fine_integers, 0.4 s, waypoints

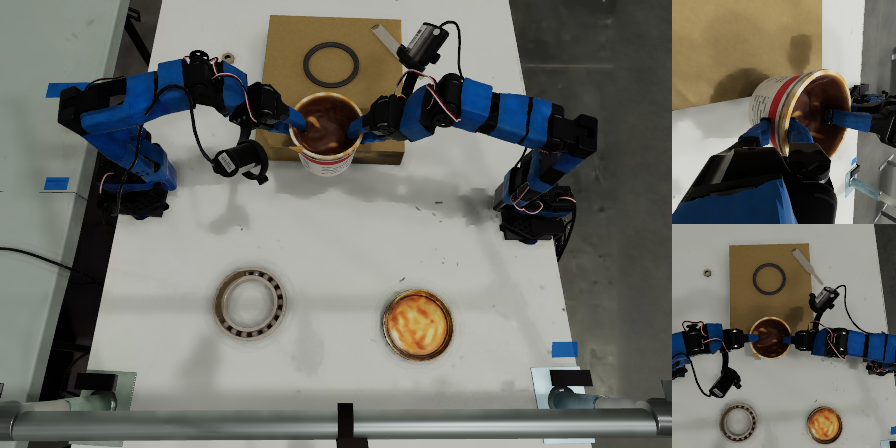R 51 -32 146, 11 62 -77, 6 -78 -62, 17. L 56 62 149, 13 -63 -77, -4 -78 63, 18. Camera -280 -16 660, 34 1 -94, 7 -100 1
5139,-3194,14601,-24635,-274,-1680,1669,5571,6182,14903,24549,110,1793,1802

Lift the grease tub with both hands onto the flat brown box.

9506,-1843,16784,-24770,633,-2289,0,9946,6556,17052,24697,1193,2532,0
